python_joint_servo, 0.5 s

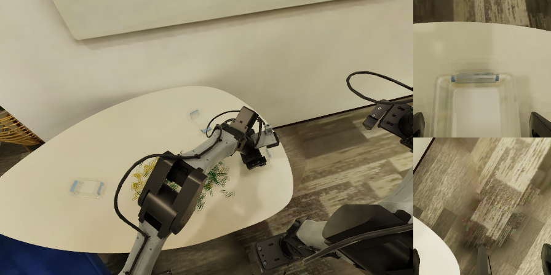R joints -57 78 98 -84 0 0, 151 -466 294, 23 -37 -90, -84 -54 0, 98. L joints -50 134 105 -29 26 36, 304 -252 41, -4 -64 -77, -100 6 0, 84. Camera 12 27 701, 52 -14 -84, -27 -96 0
right.servo_j([-1.000, 1.361, 1.712, -1.470, 0.001, 0.000])
right.gripper.move(0.098)
left.servo_j([-0.874, 2.345, 1.832, -0.511, 0.453, 0.630])
left.gripper.move(0.084)

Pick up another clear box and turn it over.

left.servo_j([-0.824, 2.180, 1.742, -0.610, 0.478, 0.679])
